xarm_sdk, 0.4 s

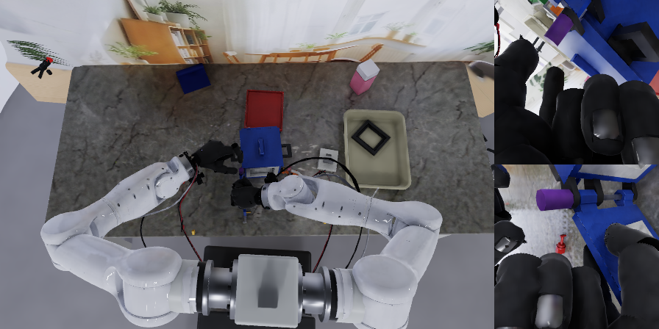R 325 71 99, 45 11 -88, 13 -99 -5, 15, tips -5 -132 208, 1 -147 195, -25 -123 111, 3 -113 108, 6 -116 93. L 380 84 169, -38 -90 -23, 92 -39 1, 20, tips 19 140 195, 29 164 185, -4 137 98, 19 125 96, 23 129 78. Camera -14 32 1277, 34 2 -94, 4 -100 0
right.set_servo_cartesian([325.2, 71.0, 99.4, -176.5, -27.6, 5.8])
right.set_gripper_position(125)
right.move_thumb(-4.5, -132.4, 207.7)
right.move_index(1.2, -146.9, 194.7)
right.move_middle(-24.9, -123.0, 111.4)
right.move_ring(3.1, -113.3, 107.6)
right.move_little(5.7, -116.5, 93.0)
left.set_servo_cartesian([380.2, 83.7, 169.0, 177.9, 76.9, 64.7])
left.set_gripper_position(171)
left.move_thumb(19.2, 140.1, 195.0)
left.move_index(28.6, 164.4, 185.4)
left.move_middle(-4.0, 136.9, 98.0)
left.move_ring(19.2, 125.1, 96.4)
left.move_little(22.8, 128.9, 78.3)

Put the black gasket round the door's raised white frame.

right.set_servo_cartesian([324.1, 71.6, 98.8, -176.4, -27.5, 6.0])
right.set_gripper_position(150)
right.move_thumb(-3.9, -133.1, 207.3)
right.move_index(1.5, -146.1, 194.1)
left.set_servo_cartesian([382.9, 88.9, 181.4, 177.5, 76.7, 64.4])
left.set_gripper_position(205)
left.move_thumb(19.7, 140.5, 194.8)
left.move_index(28.8, 163.8, 185.1)
left.move_middle(-4.2, 137.0, 97.9)
